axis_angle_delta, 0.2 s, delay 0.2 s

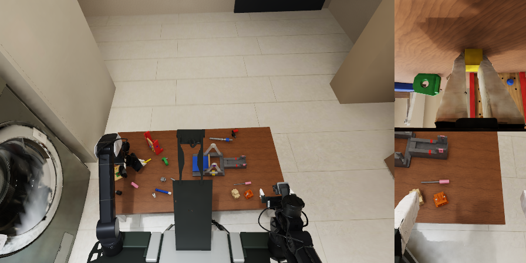R 144 -332 553, 86 -1 -52, 5 -99 10, 101. L 404 313 297, 31 -39 -87, 79 61 1, 15. Camera -175 -26 1455, 57 1 -82, 0 -100 -2

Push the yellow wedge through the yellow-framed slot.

left position: 0.3 -0.1 4.5; rotation: 0.54 0.25 -0.80 0.3; gripper: 0.0
